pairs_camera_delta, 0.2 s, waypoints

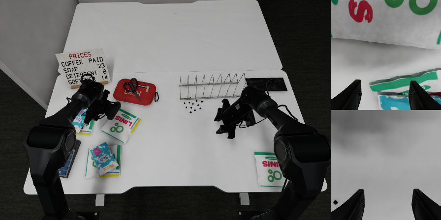R 222 65 855, -29 48 83, 0 87 -50, 51. L -292 12 914, -18 37 91, -42 81 -41, 52. Camera 861, -2 -48 -88

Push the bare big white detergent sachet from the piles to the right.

R: position x=+0 y=+0 z=+0 rotation rx=+0.0 ry=+0.0 rz=-0.1 grip=+1 | L: position x=+11 y=-6 z=+2 rotation rx=-0.9 ry=+2.6 rz=+2.5
